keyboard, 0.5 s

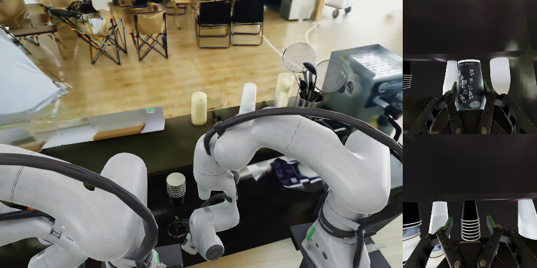R -57 1147 844, -33 47 82, -93 0 -38, 90. L -465 1096 663, -20 50 84, -97 4 -26, 70. Camera 1209, 1 63 78, 100 -1 0

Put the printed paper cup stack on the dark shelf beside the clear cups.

L> a8 f13 w33 q1 x40
